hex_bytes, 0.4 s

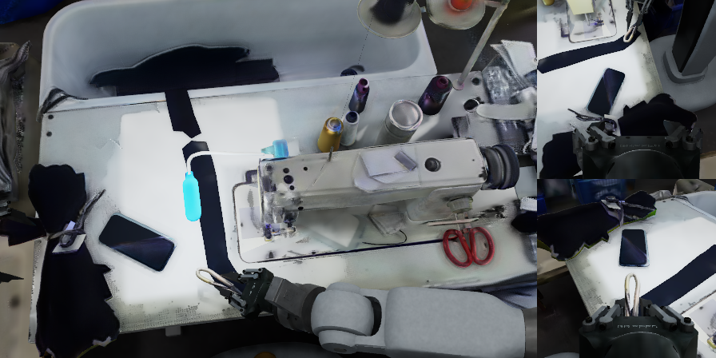R -91 1013 171, -69 65 31, 41 0 91, 22. L -399 859 196, 42 91 -2, -7 0 -100, 89. Camera 1075, 0 94 35, 100 0 0

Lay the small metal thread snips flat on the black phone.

95D774A45775740889F078008008008008008001F9
